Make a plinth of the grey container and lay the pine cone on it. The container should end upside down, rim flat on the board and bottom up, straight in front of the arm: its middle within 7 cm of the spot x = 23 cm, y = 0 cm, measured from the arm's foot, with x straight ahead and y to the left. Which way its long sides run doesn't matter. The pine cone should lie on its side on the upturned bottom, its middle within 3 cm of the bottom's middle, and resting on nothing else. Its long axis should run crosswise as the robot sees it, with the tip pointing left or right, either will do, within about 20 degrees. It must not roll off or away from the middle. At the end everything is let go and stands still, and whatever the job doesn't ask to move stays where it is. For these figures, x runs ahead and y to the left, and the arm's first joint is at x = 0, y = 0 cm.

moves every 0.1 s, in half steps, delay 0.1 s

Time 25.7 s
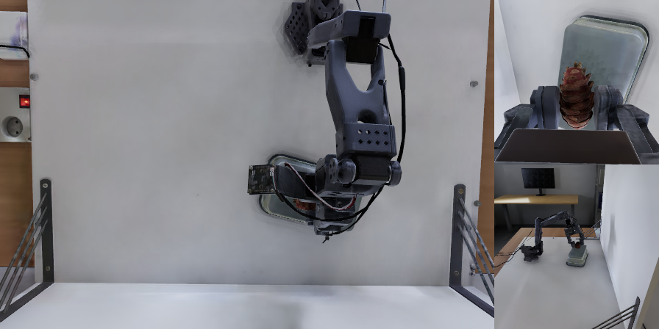C594 R527631229495595469506531595033

R504524502504496500490
R504518504
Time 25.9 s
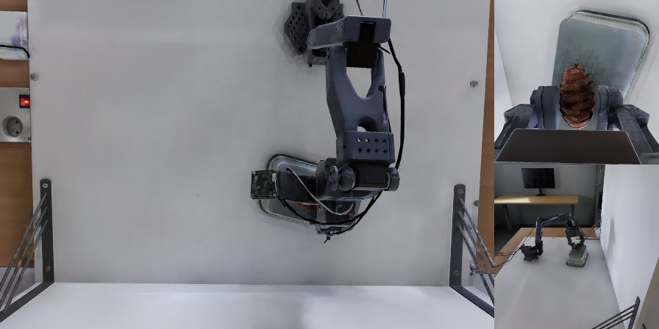C594 R527634229495596472505528596033

R506506504
R504502502
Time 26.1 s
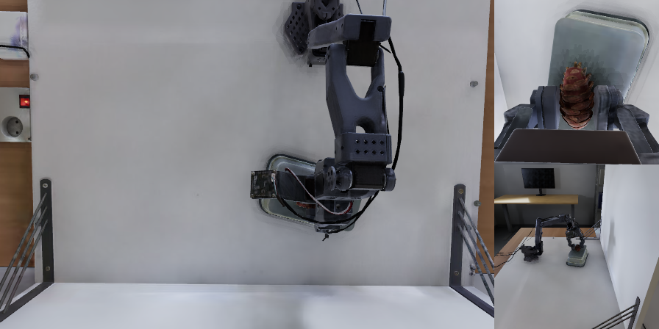C594 R527636229495596472505528596033

R504498500
R506498500
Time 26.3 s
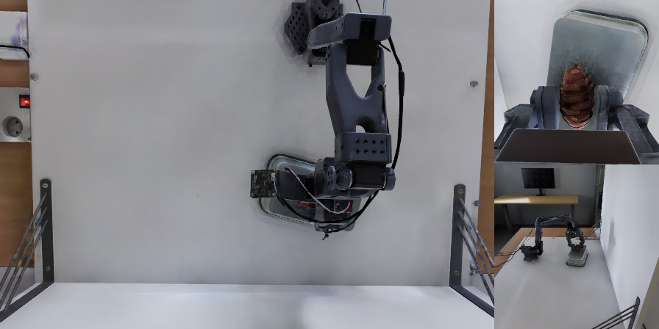C594 R527636229495596472505528596033

R506502502
R504502502
R504500500
hold
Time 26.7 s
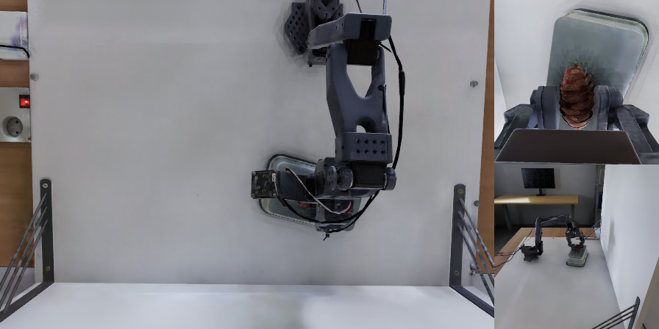C594 R527636229495596472504528596033

hold
hold
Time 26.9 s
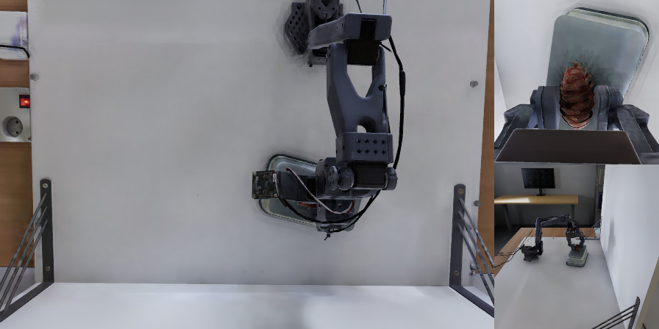C594 R528636229495596472504528596033

hold
R502498500500500500514
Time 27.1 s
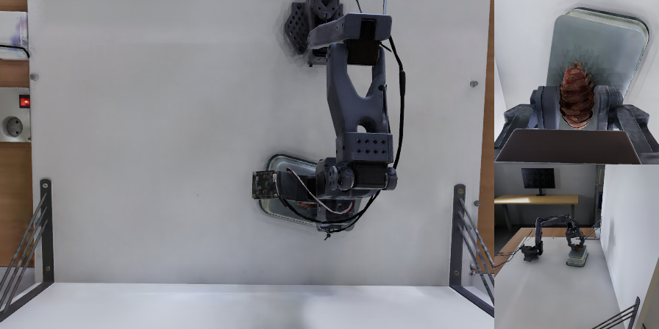C594 R528636229495596472504528596033

R502496500500500500510
R500492502502500500521
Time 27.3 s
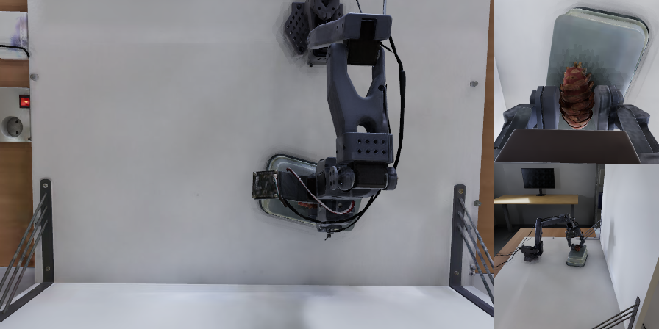C594 R528636229495596472504528596036

R500488502500500500517
R500466506490500500518
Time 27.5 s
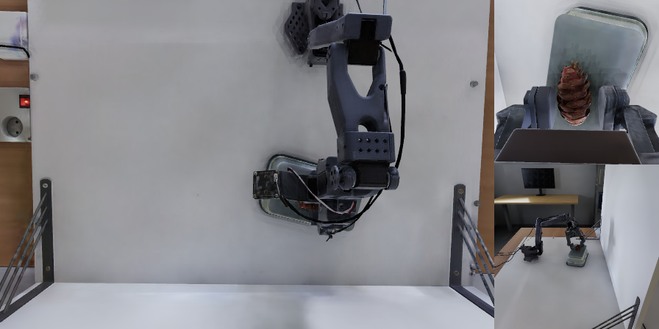C594 R528635229495596472504528596046

R500448514482500500512
R500434536474502500521
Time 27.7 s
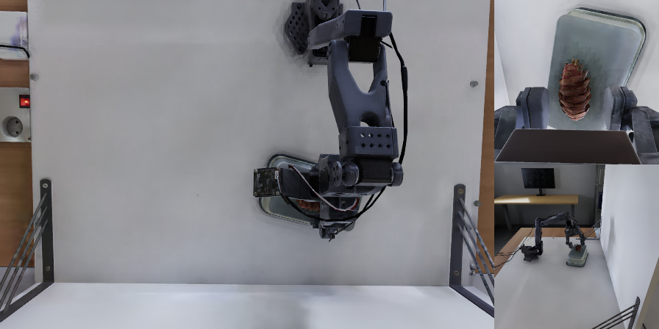C594 R528631230495595468503532595056

R500432556472502500517
R500450572472500500525
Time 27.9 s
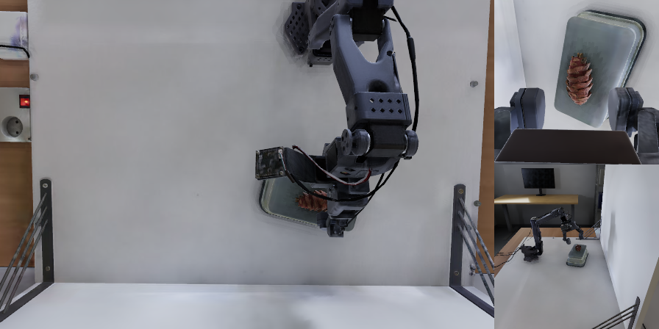C594 R528623234495591458503542591065

R498466580470502500519
R498486550482502500513
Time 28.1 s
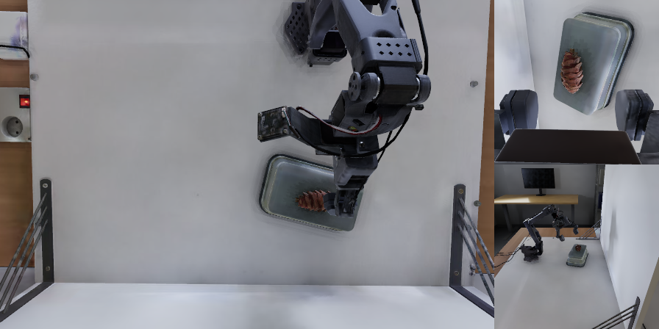C594 R529619241495586449503551586077

R498494514494502500507
hold
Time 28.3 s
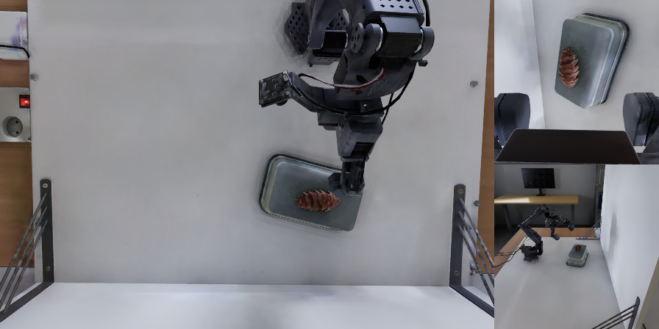C594 R529617245495582443502557582085

hold
hold
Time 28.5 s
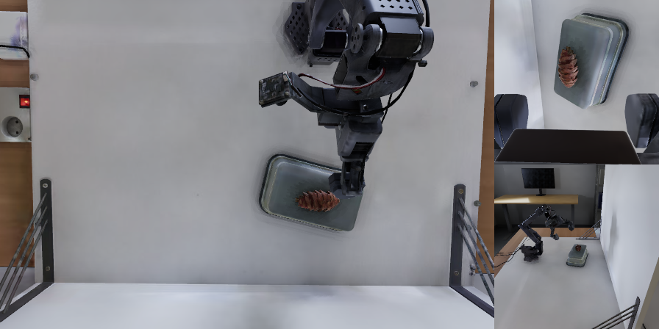C594 R529617245495582444502557582087

hold
hold
hold
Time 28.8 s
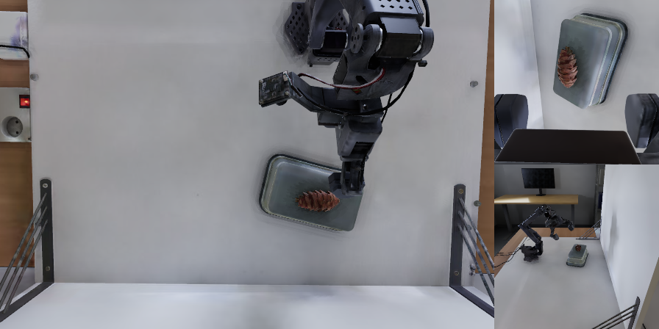C594 R529617245495583444502556583087

hold
hold
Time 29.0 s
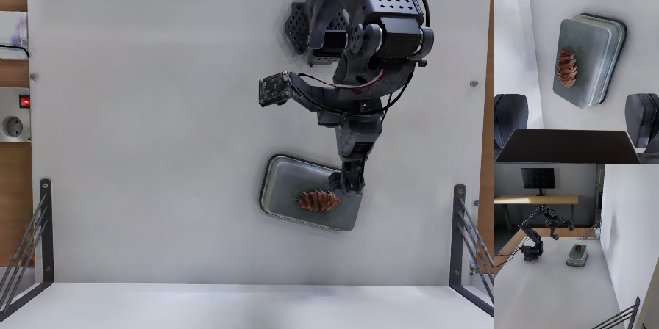C594 R529617246495583444502556583087

hold
hold
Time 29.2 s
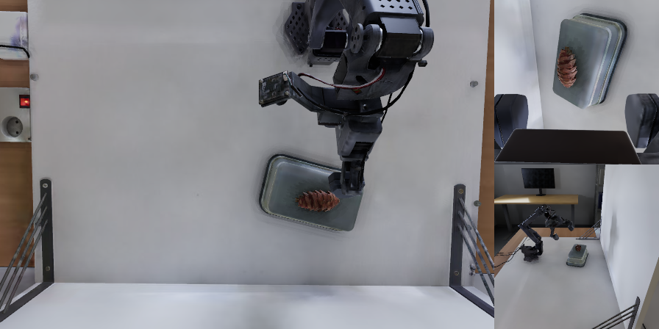C594 R529617246495583444502556583087

hold
hold
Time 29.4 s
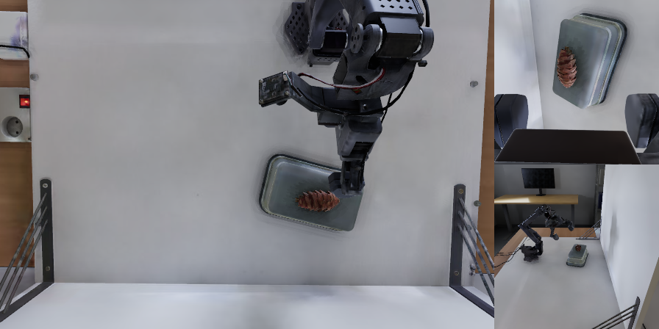C594 R529617246495583444502556583087

hold
hold
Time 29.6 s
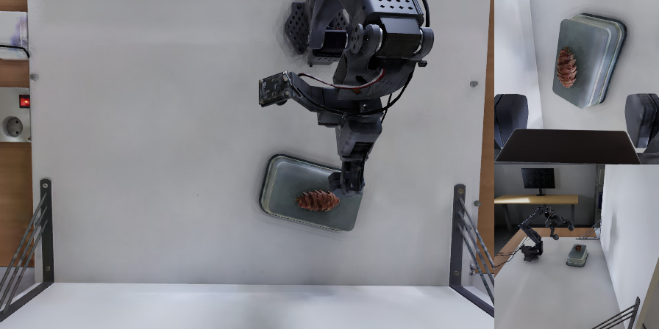C594 R529617246495583444502556583087

hold
hold
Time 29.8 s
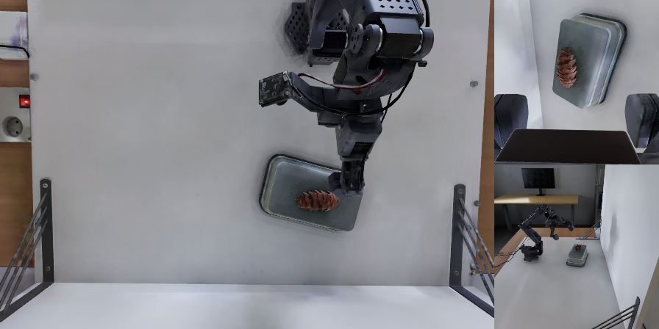C594 R529617246495583444502556583087

hold
hold
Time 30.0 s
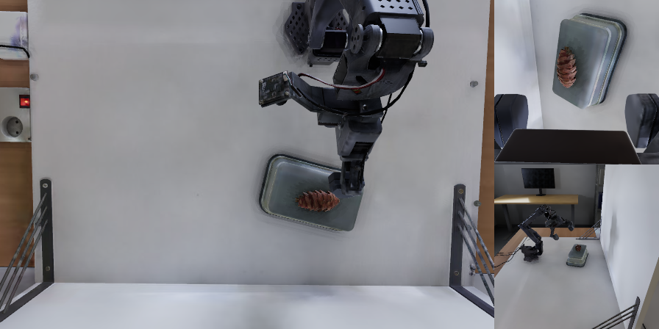C594 R529617246495583444502556583087

done
